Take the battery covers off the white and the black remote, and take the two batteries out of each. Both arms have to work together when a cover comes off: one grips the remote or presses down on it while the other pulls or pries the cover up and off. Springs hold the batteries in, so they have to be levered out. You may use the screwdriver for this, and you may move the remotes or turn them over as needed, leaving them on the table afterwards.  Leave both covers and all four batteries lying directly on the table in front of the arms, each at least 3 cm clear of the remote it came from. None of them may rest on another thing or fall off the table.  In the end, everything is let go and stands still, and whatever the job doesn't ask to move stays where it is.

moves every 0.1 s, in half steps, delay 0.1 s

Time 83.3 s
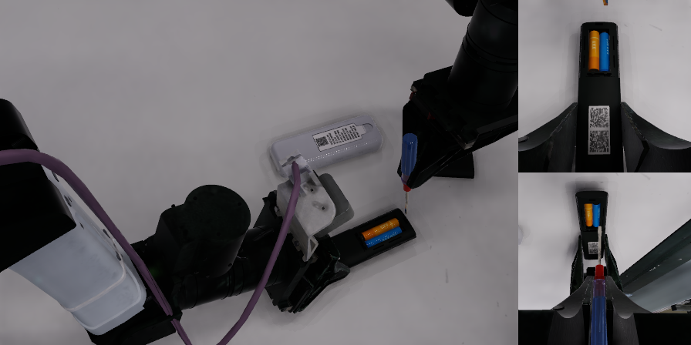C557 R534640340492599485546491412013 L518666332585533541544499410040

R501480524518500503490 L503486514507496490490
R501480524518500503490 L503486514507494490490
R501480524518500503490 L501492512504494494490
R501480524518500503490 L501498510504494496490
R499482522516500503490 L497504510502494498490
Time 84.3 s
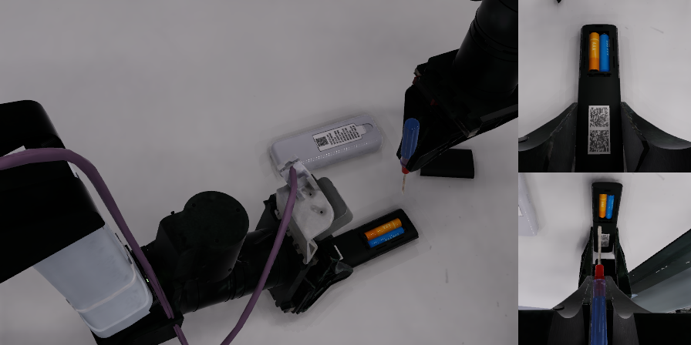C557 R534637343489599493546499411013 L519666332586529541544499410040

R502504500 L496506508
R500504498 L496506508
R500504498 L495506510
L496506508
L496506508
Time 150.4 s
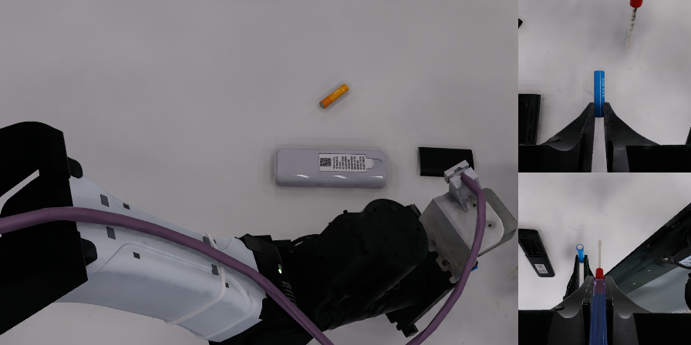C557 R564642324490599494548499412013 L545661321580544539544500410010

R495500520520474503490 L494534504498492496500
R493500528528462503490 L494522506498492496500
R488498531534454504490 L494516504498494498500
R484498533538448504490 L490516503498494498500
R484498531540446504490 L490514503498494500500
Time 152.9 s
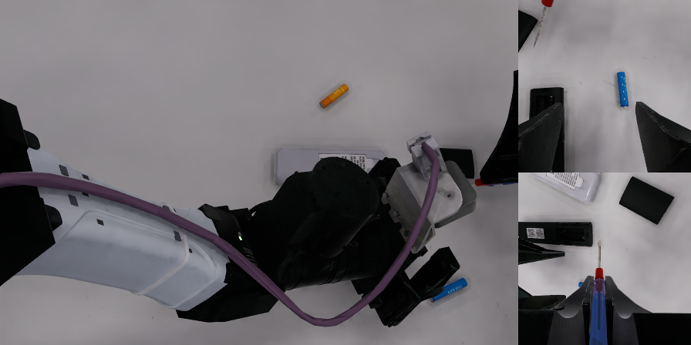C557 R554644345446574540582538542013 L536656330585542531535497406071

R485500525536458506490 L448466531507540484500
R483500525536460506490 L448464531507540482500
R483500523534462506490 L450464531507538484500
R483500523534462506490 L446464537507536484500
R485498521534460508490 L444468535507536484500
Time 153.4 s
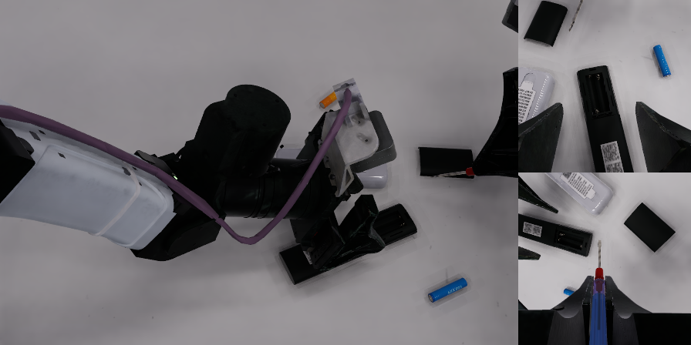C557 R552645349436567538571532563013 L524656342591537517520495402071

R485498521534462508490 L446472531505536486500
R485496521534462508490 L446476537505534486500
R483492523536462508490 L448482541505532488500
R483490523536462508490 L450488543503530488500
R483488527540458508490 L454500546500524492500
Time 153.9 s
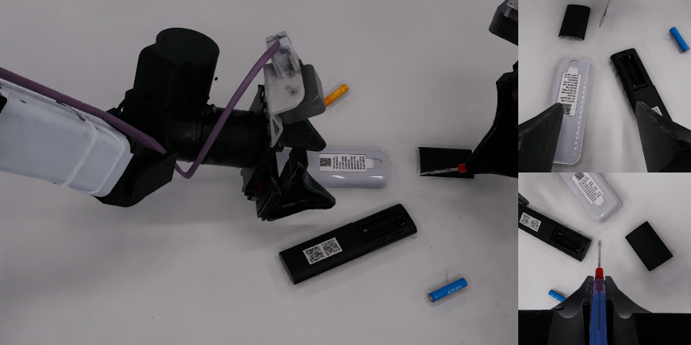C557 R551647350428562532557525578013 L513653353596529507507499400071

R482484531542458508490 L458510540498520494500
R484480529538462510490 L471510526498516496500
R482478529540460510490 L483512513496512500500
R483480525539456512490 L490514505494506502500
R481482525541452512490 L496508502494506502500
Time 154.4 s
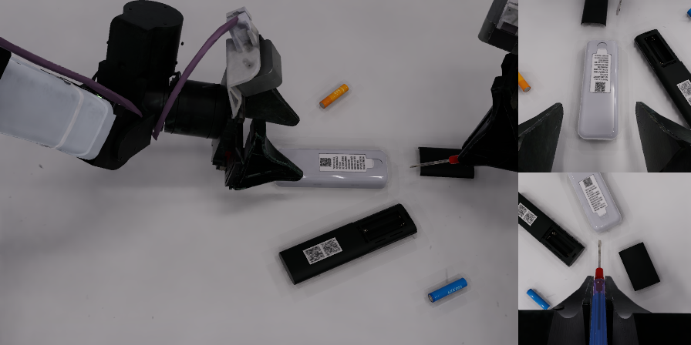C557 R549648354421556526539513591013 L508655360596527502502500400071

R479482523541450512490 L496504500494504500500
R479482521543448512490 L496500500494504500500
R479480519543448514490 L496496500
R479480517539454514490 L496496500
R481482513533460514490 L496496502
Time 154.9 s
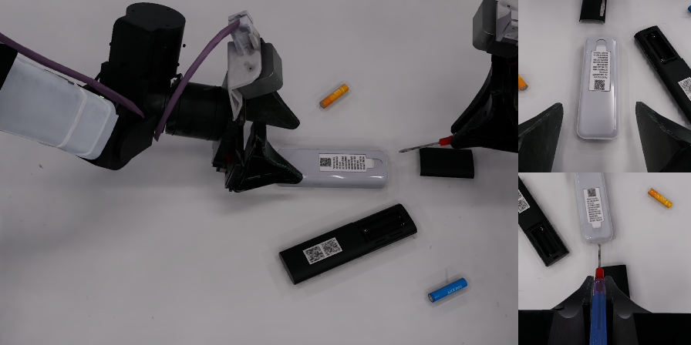C557 R547648360414550512511494599013 L508656360596527502502499400071

R481482509527468513490 L496496502
R483482511519476513490
R485484511513484513490 L498504496
R487484509509490513490 L500504494
R488482505507494512490 L500504496
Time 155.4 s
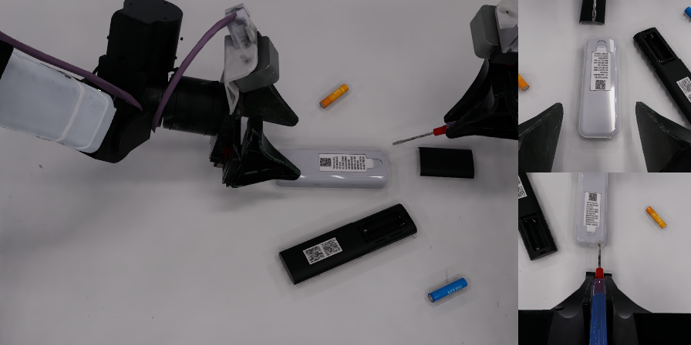C557 R547648363412548505498485599013 L507656361596526500501497400071

R488482501505496512490
R488482501503496512490 L502500500
R488482501503498510490
R488482501503498510490
R490486501501498510490
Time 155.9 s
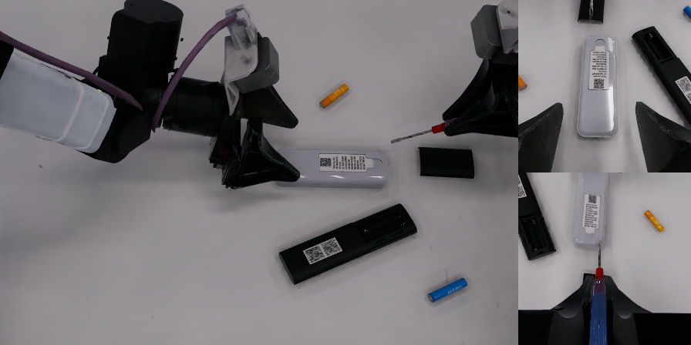C557 R546648363411546505497483599013 L507656360596527500501496400071

R494490500502500508490
R496492500
hold
hold
hold
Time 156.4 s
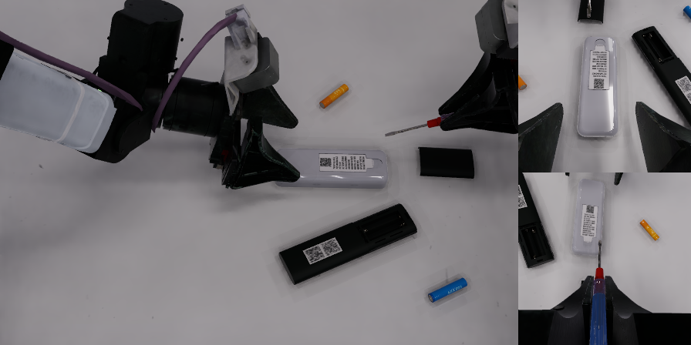C557 R545646363410542505497482598013 L507656360596527500501496400071

R502504498
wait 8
L500504502504500500500
L500510504506502498500
L500526504506502498500
L500536504
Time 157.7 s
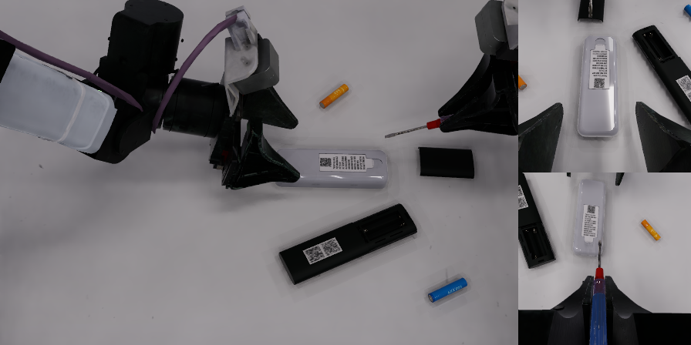C557 R545646363410542505497482598013 L507657361596527500500497400071

L500530502
L498524500
L498518500
L496518498
L496518496500502498500
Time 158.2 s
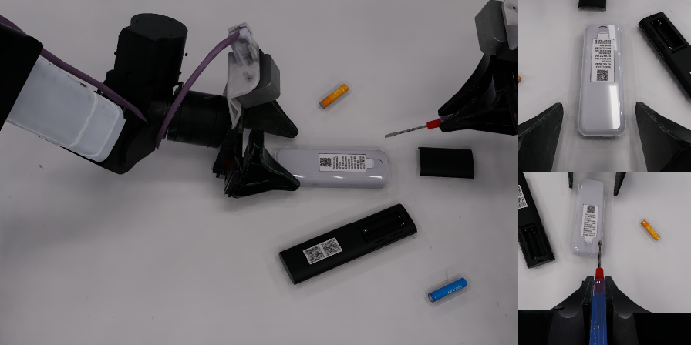C557 R545646363410542505497482598013 L507663362596527500500498400071

L494518494
L494518494
L494514494
L492514492
L492512492498502500500
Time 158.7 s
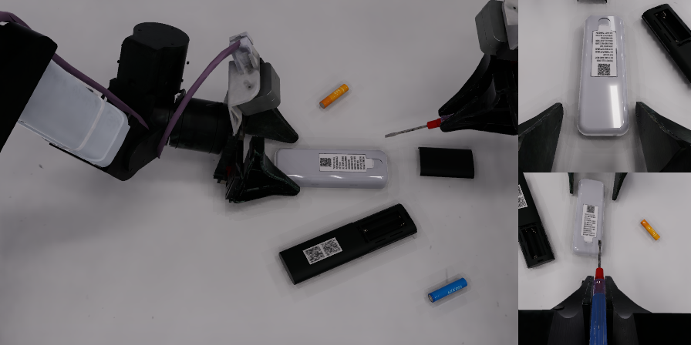C557 R545646363410542505497482598013 L508666362596527500500498400071

L492508492
L493508490
L493506490498502500495
L492506492498502500495
L493506490498502500490
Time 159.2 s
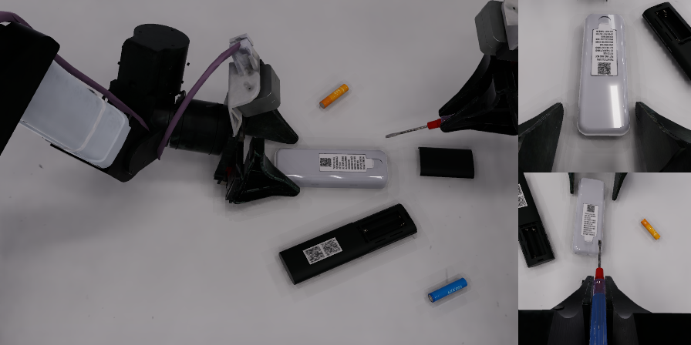C557 R545646363410543505497482598013 L508666362596527500500498400067

L493506490498502500490
L492506492498502500490
L494506494498502500490
L494504496498500500490
L496504498498500502490
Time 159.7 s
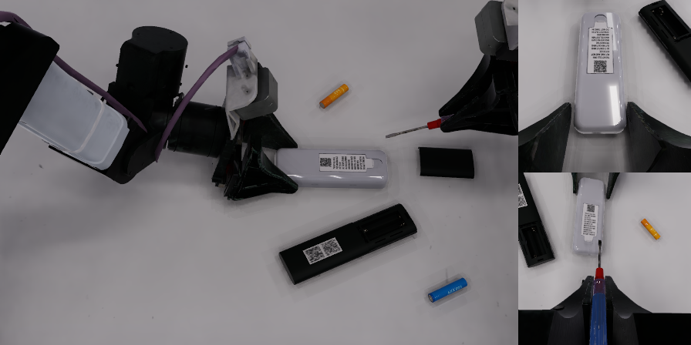C557 R545646363410543505497482598013 L507666361596526498499498400051

L498504498498500502490
L498504498496500502490
L500504498496500502490
L500504498496500502495
L500504498496500502495
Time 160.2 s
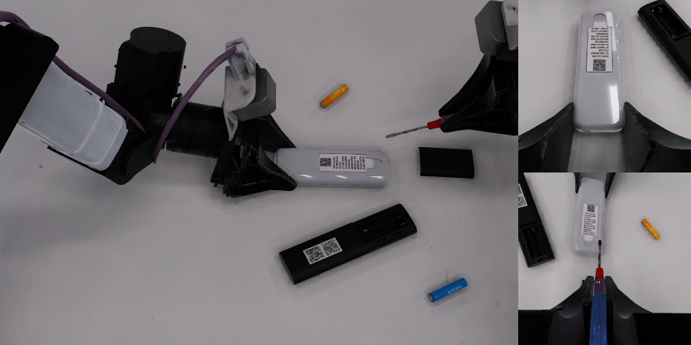C557 R545646363410543505497482598013 L507666361597526498499499400046

L498504498498500506495
L498504498497500510505
L498504498497498510500
L498504500498498508500
L498506500498496508500
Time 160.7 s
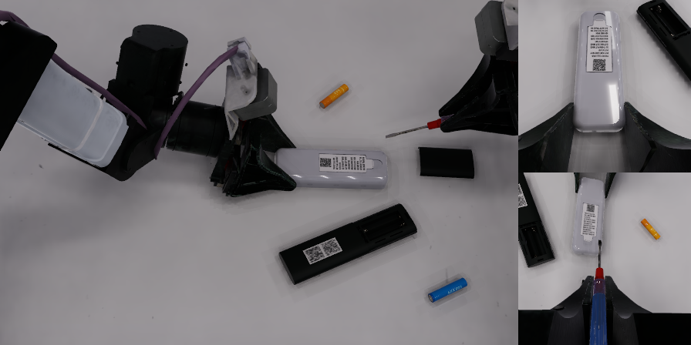C557 R545646363410543505497482598013 L507666361596527497498499400046

L500504500498496506500
L500504500498496506500
L500504502498496506500
L500504502498496506500
L500504502498496504500
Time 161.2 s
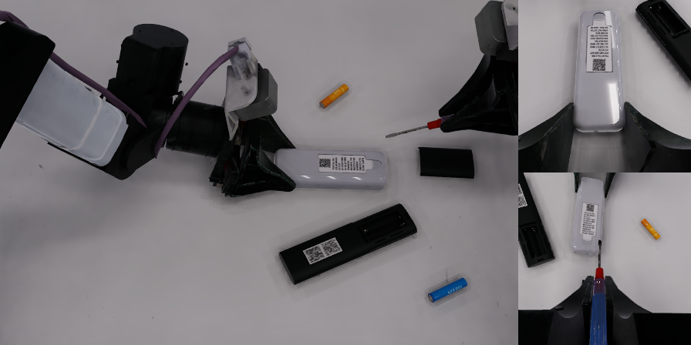C557 R545646363410543505497482598013 L507666361596528497497499400046

hold
hold
L500502504
R498500500
R498502500
R496506500502498500490
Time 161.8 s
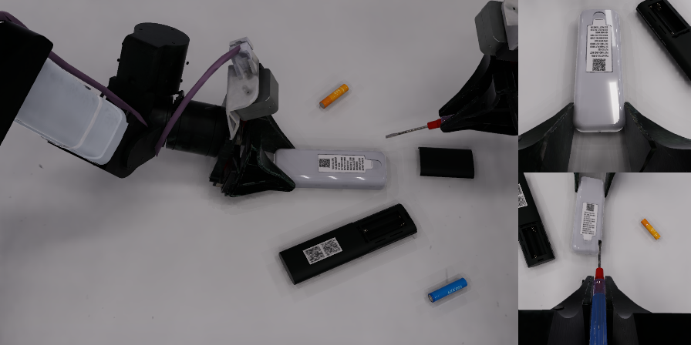C557 R545646363410543505497483598013 L506666361596529497498499400046

R496510500
R494516498500498500490
R492522496498498500490
R494518498
R496520500494498500490
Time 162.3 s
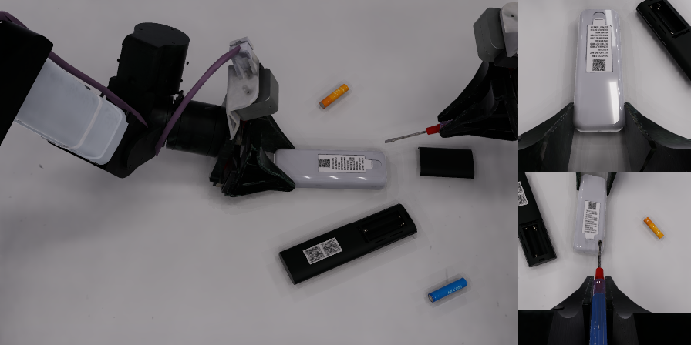C557 R545648362410543505497483598013 L506666361596529497498499400046

R496522500492498500490
R496526498490498499490
R496530498488498501490
R496530498488498501490
R496526498490498499490
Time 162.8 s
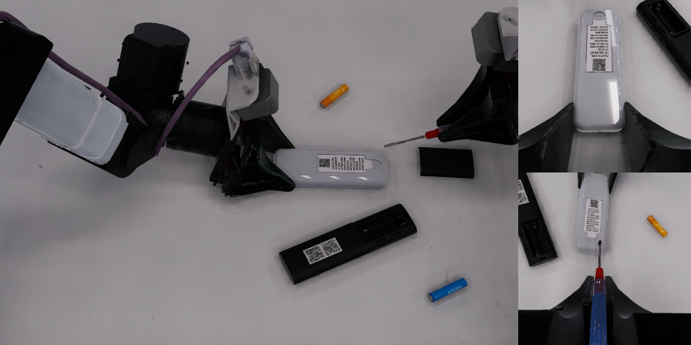C557 R545650362410543504497485599013 L506666361596529497498499400046

R496518500494498500490
R496514500
R496514500
R496514500
R496512500
R496510500
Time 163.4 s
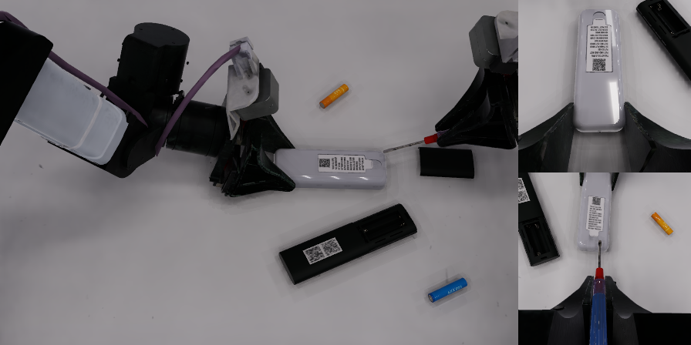C557 R545652362410543503497488599013 L506666361596529497498499400046

R496504500
hold
hold
hold
hold
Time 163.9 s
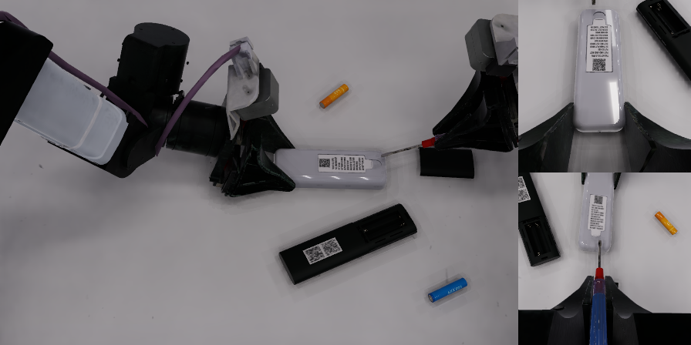C557 R544653361410543502496488599013 L506666361596529497498499400046

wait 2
R500500500498500500490
R498504500
R498506498496500502490
R496510498
R496512496494498502490
R496512496494498502490
R498514496492500502490
R498512496494500502490
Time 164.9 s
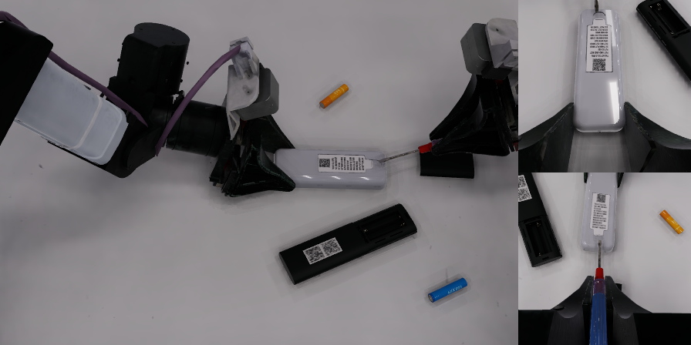C557 R544655361410543500496492600013 L506666361596529497498499400046

R498510496494500502490
R500512496494500500490
R500514496492500500490
R500516496492500500490
R502516496492500498490
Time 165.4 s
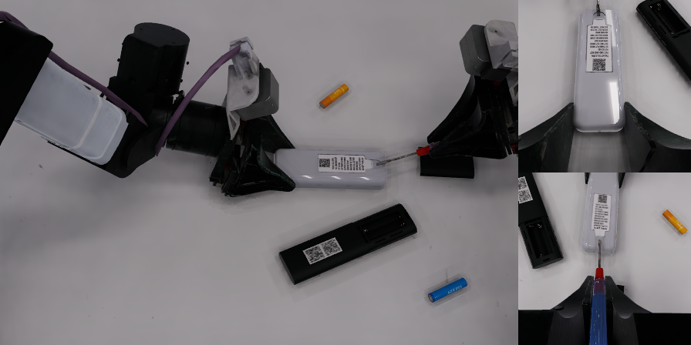C557 R543656361409541499496493600013 L506666361596529497498499400046

R502514496494500498490
R504514496494498496490
R504512496496498496490
R504512496496498496490
R504512496496498496490
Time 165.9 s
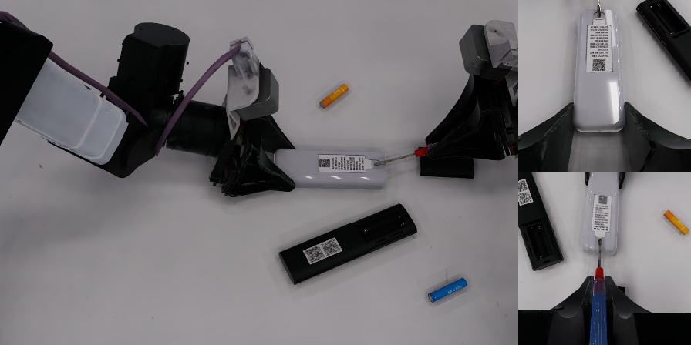C557 R543656361408540499496494600013 L506666361596529497498499400046

R504512496496498496490
R504510496
R502508496
R502508498
R502506498
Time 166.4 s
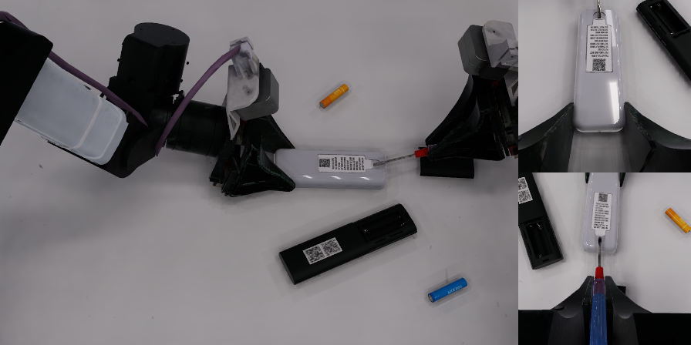C557 R543657361409541498496495600013 L506666361596529497498499400046

R500506498
R500506500
R500504498
R500504500
hold
R498504500
R496504500502498498490
R494504500
R492502500502496498490
R490502499
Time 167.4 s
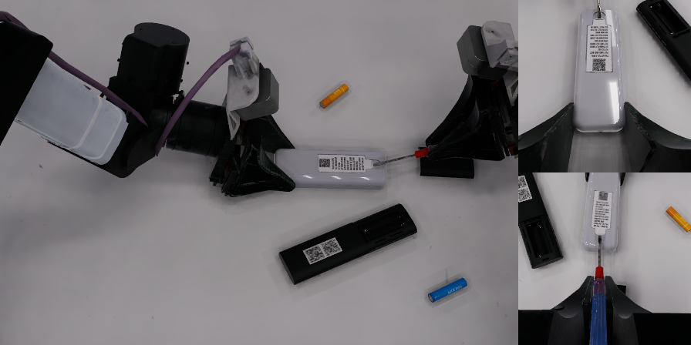C557 R543657361409541498496496600013 L506666361596529497498499400046

R486500499502494498490
R484500501502494498490
R482500501502494500490
R480498501502494502490
R478498499502494504490
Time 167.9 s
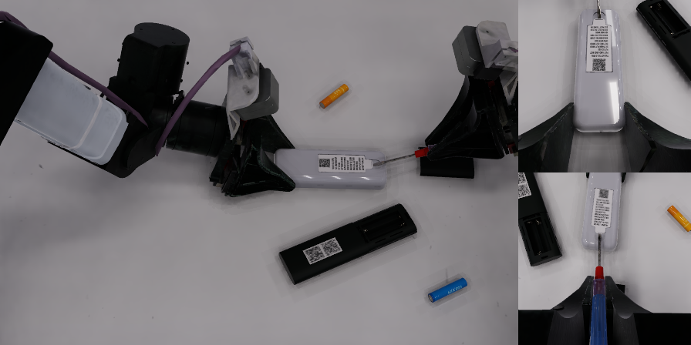C557 R544658361410544497494495600013 L506666361596529497498499400046

R476496499502494504490
R474494499502494506490
R474494499502494506490
R474494499502494508490
R482492501502498508490
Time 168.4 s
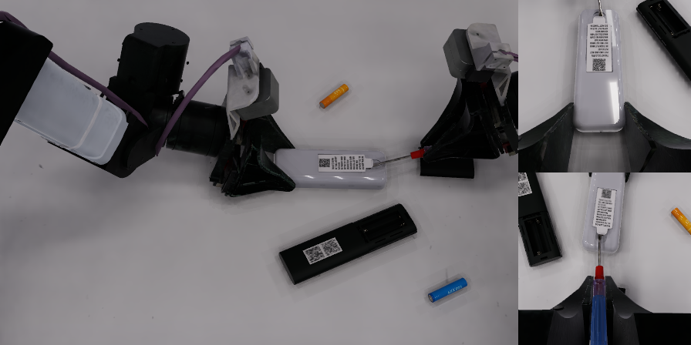C557 R541659361411546493490496599013 L506666361596529497498498400046

R490488505502500508490
R494484506504502508490
R494484508504502508490
R494484508504502508490
R494484506504502508490
R494486506504502508490
R496486506504502506490
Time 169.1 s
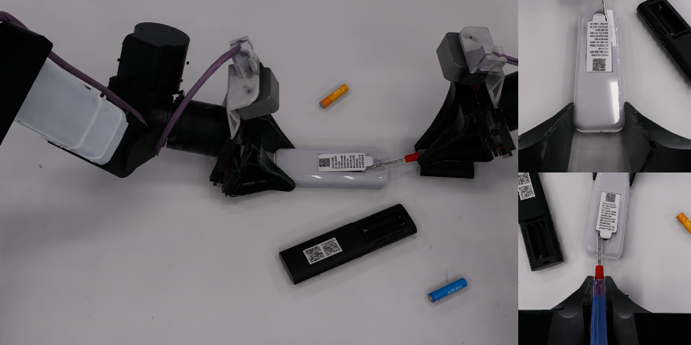C557 R541659360411544493490496599013 L507666361596529498498498400046

R496488506504502504490
R498490504
R498490504
R500492502
R500494500
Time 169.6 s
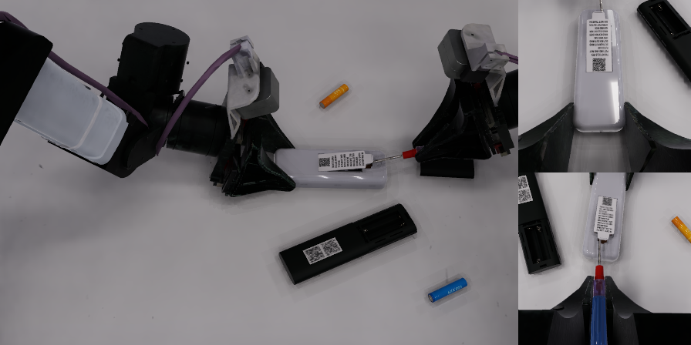C557 R540658361410543494490495599013 L507666361596529498498498400046

R502496500
R502496498
hold
hold
R502504498
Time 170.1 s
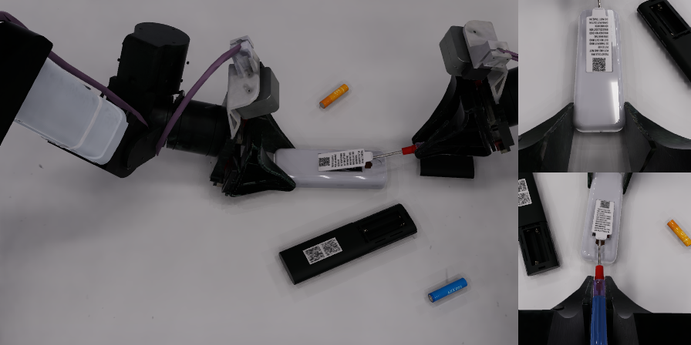C557 R540657361410542494491493599013 L507666361596529498498498400046

R502506496
R502506496
R502506496
R502506498
R502506498
R502506498
R502504496
R500504496
R500502496
R498500498
R498498498502498500490
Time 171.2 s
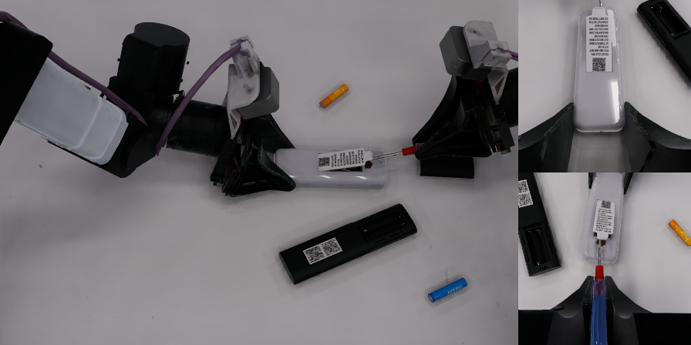C557 R540657361410542494491494599013 L507666361596529498498498400046

R498496498
R496494498
R496492498
R494490498504496500490
R492490498506496500490
R492486498506496500490
R492484498506496498490
R492484496508496498490
R492482496508496498490
